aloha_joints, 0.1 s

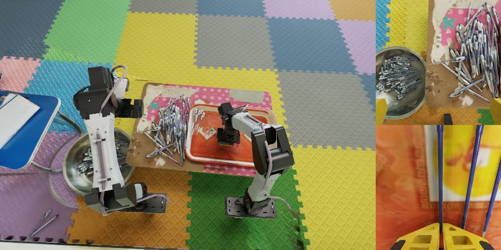R joints 18 104 61 -48 0 23, 284 -135 17, -2 0 -100, -7 -100 0, 2. L joints 13 76 98 -84 7 12, 273 274 317, 48 -1 -88, -1 -100 1, 94. Camera -132 35 984, 46 1 -89, 4 -100 1
[0.233, 1.333, 1.706, -1.460, 0.131, 0.215, 1.00, 0.316, 1.815, 1.059, -0.834, 0.006, 0.394, 0.02]

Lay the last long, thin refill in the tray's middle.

[0.233, 1.333, 1.706, -1.460, 0.131, 0.215, 1.00, 0.317, 1.815, 1.059, -0.834, 0.006, 0.395, 0.16]
